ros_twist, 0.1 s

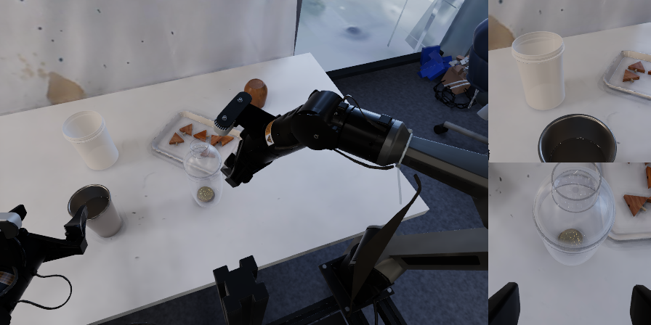R 227 -108 241, 45 37 -81, 64 -77 1, 65. L 220 233 230, 91 -26 -34, -29 -96 -6, 99. Camera -119 -6 718, 56 -19 -81, -31 -95 0

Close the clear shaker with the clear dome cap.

right_twist: {linear: {x: -0.001, y: -0.005, z: -0.002}, angular: {x: 0.00, y: 0.00, z: 0.00}}
right_gripper: {position: 0.065}
left_twist: {linear: {x: 0.000, y: 0.000, z: 0.000}, angular: {x: 0.00, y: 0.00, z: 0.00}}
left_gripper: {position: 0.100}
